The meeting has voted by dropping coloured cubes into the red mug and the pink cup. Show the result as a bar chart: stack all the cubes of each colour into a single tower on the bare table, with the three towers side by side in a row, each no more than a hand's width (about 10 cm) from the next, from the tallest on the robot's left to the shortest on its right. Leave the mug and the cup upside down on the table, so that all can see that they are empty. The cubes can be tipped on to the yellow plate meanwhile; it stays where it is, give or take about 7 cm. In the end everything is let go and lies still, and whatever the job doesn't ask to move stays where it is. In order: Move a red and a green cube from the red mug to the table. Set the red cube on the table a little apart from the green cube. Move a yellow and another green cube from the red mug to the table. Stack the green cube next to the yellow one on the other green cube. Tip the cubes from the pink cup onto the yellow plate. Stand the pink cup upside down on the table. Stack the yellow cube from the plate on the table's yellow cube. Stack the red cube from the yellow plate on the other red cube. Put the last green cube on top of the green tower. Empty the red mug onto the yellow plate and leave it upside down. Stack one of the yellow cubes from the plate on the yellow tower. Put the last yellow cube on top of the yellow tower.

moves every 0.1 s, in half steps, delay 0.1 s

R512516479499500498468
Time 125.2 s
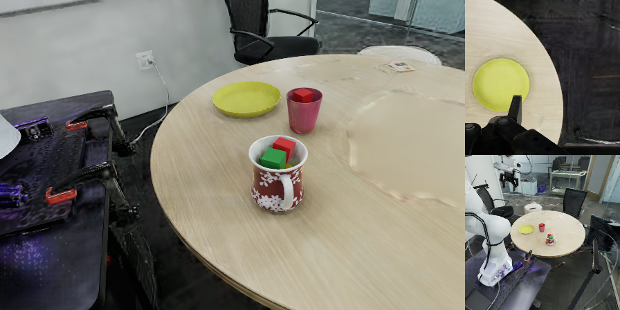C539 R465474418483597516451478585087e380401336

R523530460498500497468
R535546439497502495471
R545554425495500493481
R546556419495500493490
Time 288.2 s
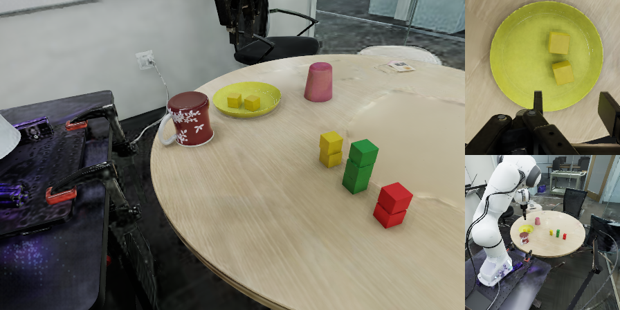C539 R498555421498600499439498421054e445426336

R507502500
hold
hold
hold
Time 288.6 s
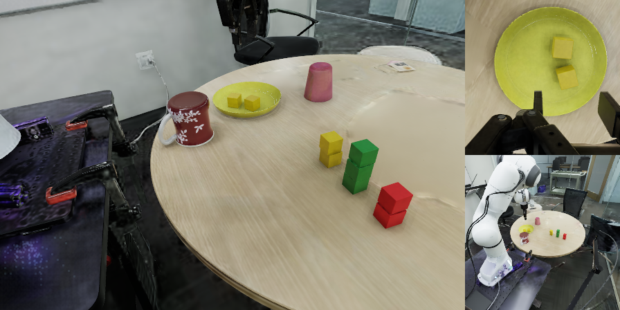C539 R500555421500600500438500422054e445426337

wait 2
R502520496500502500500
R508538494500506500500
R510566490501506502500
R509586492502506503500
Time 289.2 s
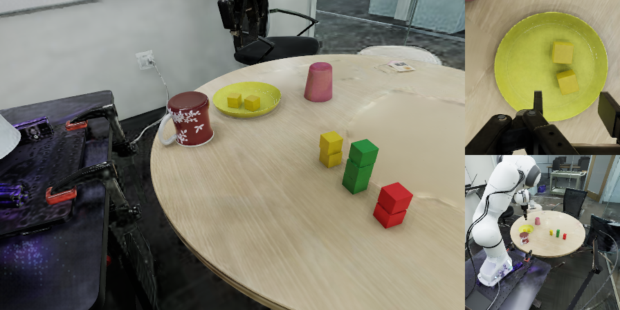C539 R501557420502600499437500422054e446427337

R505580497503504505500
R504584499503504505500
R508580504503506505500
R509576506505506504500
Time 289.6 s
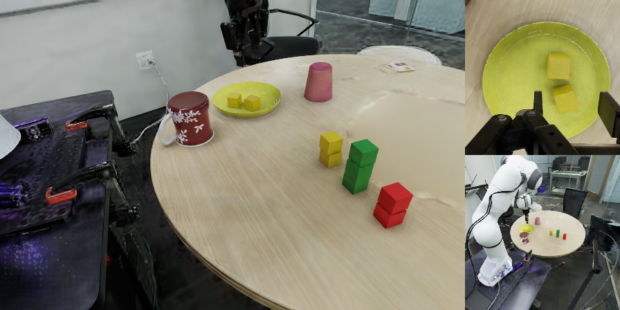C539 R502568417502600498435500424054e450431338

R508562509505504504500
R507554510
R504548509502504503500
R504542509e522532511
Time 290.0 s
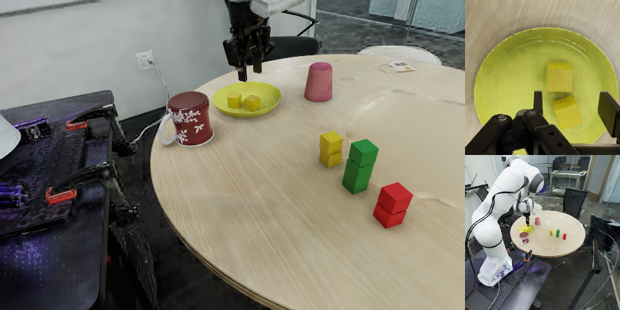C539 R502576415501600499434500425054e453436339

R502538510
R502536510
R501534509
R503534508
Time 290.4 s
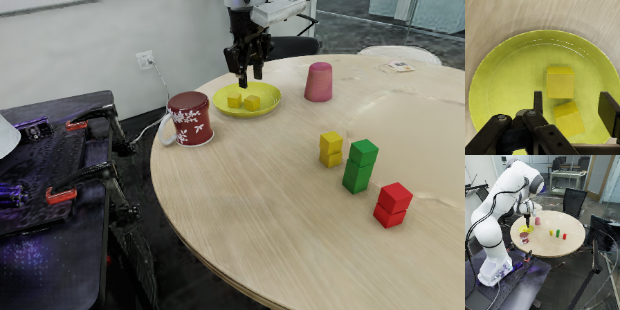C539 R502579415501600499433500426054e455438340

R502534506
R501530509502504503500
R502524510
R501520512
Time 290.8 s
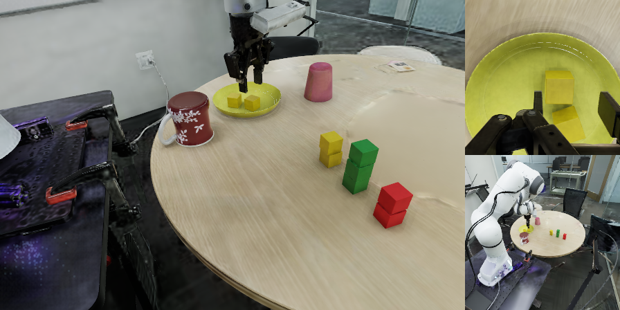C539 R502582414501600499433500426054e455439341

R502516513
R502516510
R502516510
R501514509
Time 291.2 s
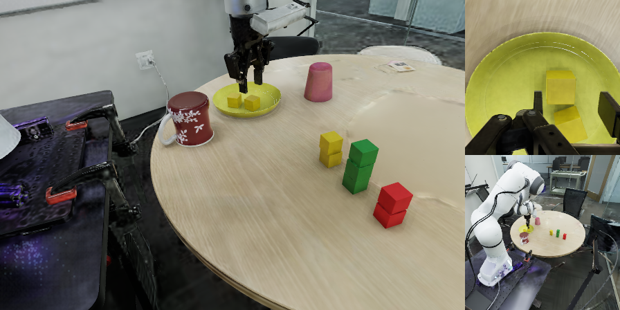C539 R502583415501600499432500427054e456440341

R500512507
R501506504
hold
hold
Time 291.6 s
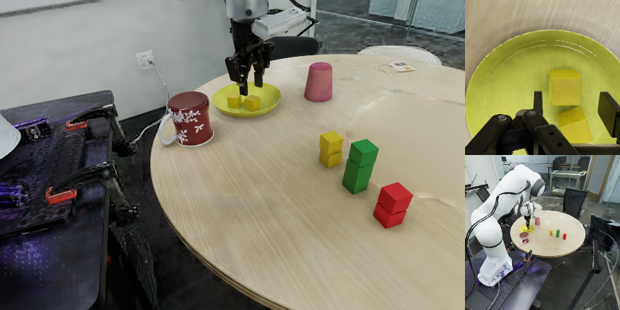C539 R502585416500600500432500427054e457442341

R499494498
R498494497
R498496497
R498496497
R498496497
R498496497
R498496497
R500508497500498500500
R502520499499496498500
R504536499
R504550502
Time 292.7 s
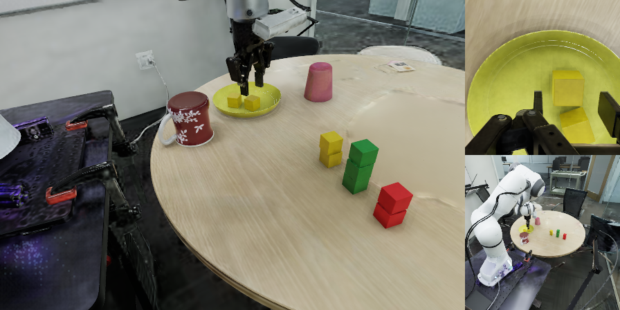C539 R503585416501600500433500426054e458442341

R502554503
R502554506
R503540508
R506528508
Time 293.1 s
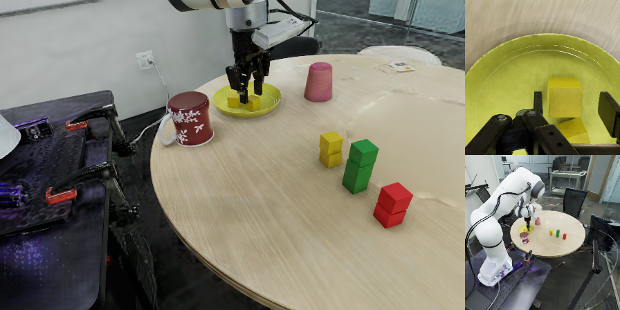C539 R502590415500600498434498425054e459445342

R507518510
R508514509
R507512510504502499460
R505512507504500499460
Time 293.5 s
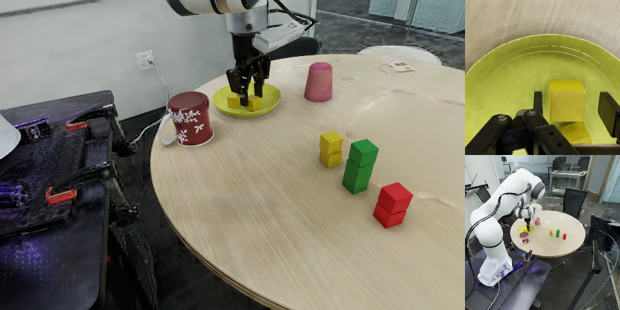C539 R502592415500600498433499425052e460447342

R502510506503500500460
R501506502501500502460
R501502502501500502467
R500502500501500502470
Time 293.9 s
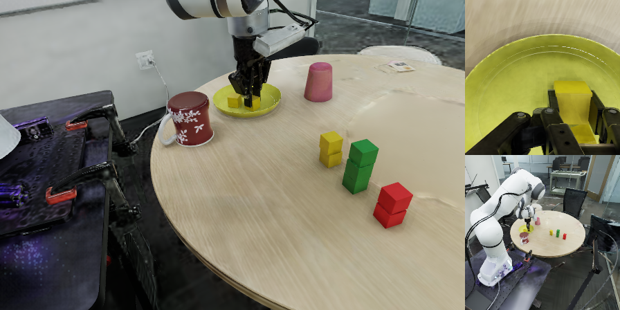C539 R503593416500600500433500426030e460448343

R500502500501500502470
R498502501501500502470
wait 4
R495476496
R491450494
R490418492501502502490
R488390486498504501490
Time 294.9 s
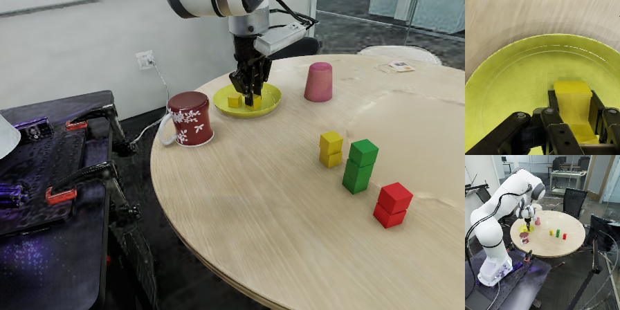C539 R503592417500600501432501426030e460447342

R501398453496510501490
R513420420490518500490
R514446408488518501490e458434475
R515462399490518502490
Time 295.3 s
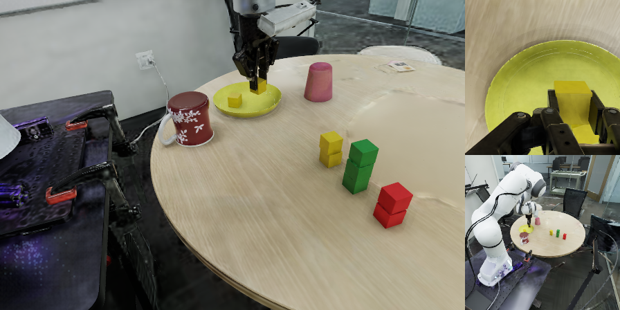C539 R508581415501600504427504431030e457441337

R517468398491516504490
R517470403492514503490
R524470401491512501490
R524470401491510501490
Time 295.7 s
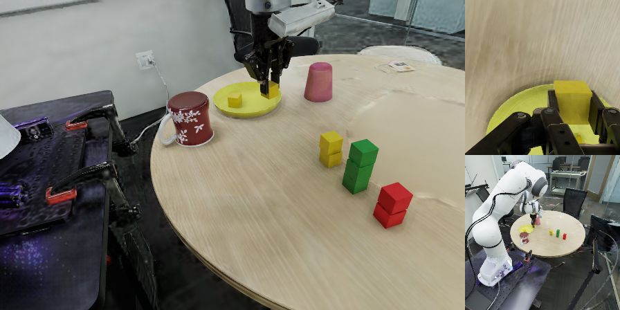C539 R514579403501600504421503439030e455438332

R521468407491510501490
R524468408492510503490
R527468406492510503490
R528470410492510503490
